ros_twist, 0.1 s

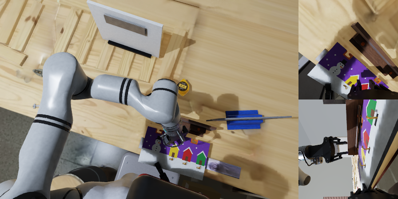R 111 -3 27, 69 72 1, 0 1 -100, 5. L 220 -37 87, -17 -28 -95, 73 -68 7, 27. Camera 173 51 794, 21 7 -97, 32 -95 0

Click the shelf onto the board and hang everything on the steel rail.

right_twist: {linear: {x: 0.013, y: 0.000, z: 0.016}, angular: {x: 0.00, y: 0.00, z: 0.00}}
right_gripper: {position: 0.000}
left_twist: {linear: {x: 0.066, y: 0.012, z: 0.018}, angular: {x: -0.15, y: 0.13, z: 0.67}}
left_gripper: {position: 0.027}
